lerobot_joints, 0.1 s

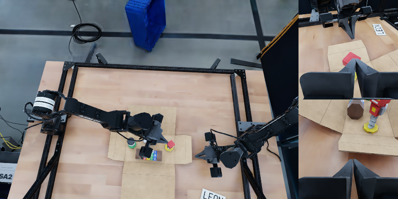R joints 38 62 9 9 23 21, -97 -216 43, -8 76 -64, 100 10 -1, 0. L joints -2 108 62 16 12 7, -53 -60 114, -24 -83 -50, -96 27 1, 0. Camera -224 7 992, 38 1 -92, 5 -100 1
{"right_j1.pos": 38.4, "right_j2.pos": 62.2, "right_j3.pos": 9.4, "right_j4.pos": 9.0, "right_j5.pos": 23.2, "right_j6.pos": 20.9, "right_grip.pos": 0, "left_j1.pos": -1.5, "left_j2.pos": 108.4, "left_j3.pos": 62.5, "left_j4.pos": 16.0, "left_j5.pos": 12.0, "left_j6.pos": 6.9, "left_grip.pos": 0}

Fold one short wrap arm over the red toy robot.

{"right_j1.pos": 34.3, "right_j2.pos": 70.8, "right_j3.pos": 10.0, "right_j4.pos": 17.7, "right_j5.pos": 20.1, "right_j6.pos": 17.6, "right_grip.pos": 0, "left_j1.pos": -0.9, "left_j2.pos": 112.7, "left_j3.pos": 66.3, "left_j4.pos": 14.4, "left_j5.pos": 14.4, "left_j6.pos": 9.4, "left_grip.pos": 0}
